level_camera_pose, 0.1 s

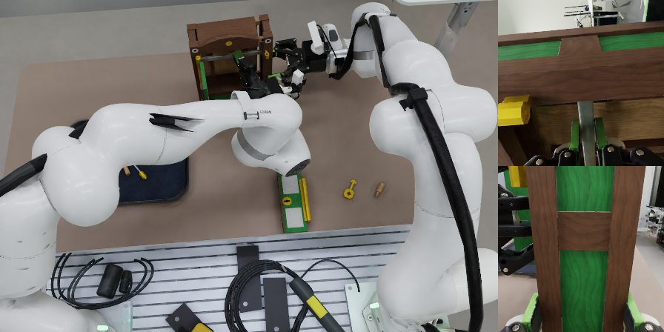R 30 1034 792, -99 1 -15, -15 -1 99, 73. L -38 966 766, -40 0 92, 0 100 0, 12. Camera 1156, -1 90 43, 100 1 0
R507759448401501485485499599073 L490742441460500592500600500012

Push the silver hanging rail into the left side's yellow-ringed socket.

R506759448401500485485499599033 L490742441460500592500600500000
